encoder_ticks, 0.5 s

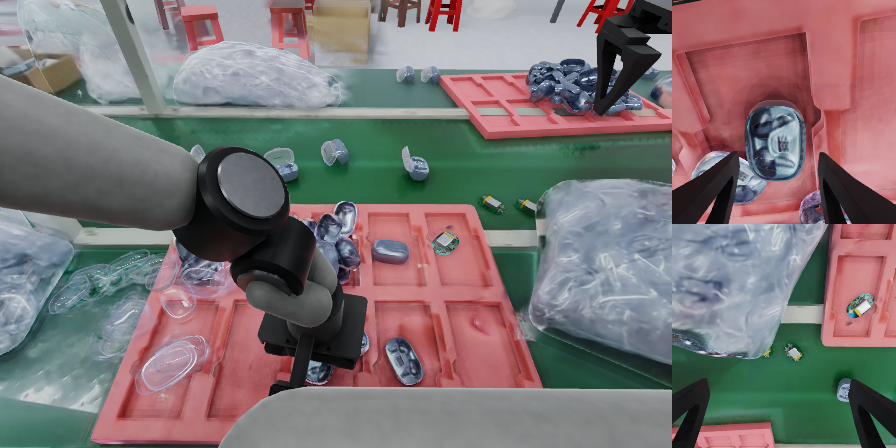R joints -106 57 -87 -67 27 -89 -99, 409 -272 290, 0 -1 -100, 0 100 -1, 89. L joints -110 55 -116 -136 -33 -22 -49, 236 83 57, 6 1 -100, 17 98 2, 49. Torso joints 455. Base. Camera 64 60 455, 70 0 -72, 1 -100 0
841,2693,1061,1282,2354,1032,918,89,795,2672,725,503,1673,1800,1494,49,455,0,0,2048

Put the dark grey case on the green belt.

841,2693,1061,1282,2354,1032,918,89,800,2668,724,503,1670,1805,1497,51,455,0,0,2048
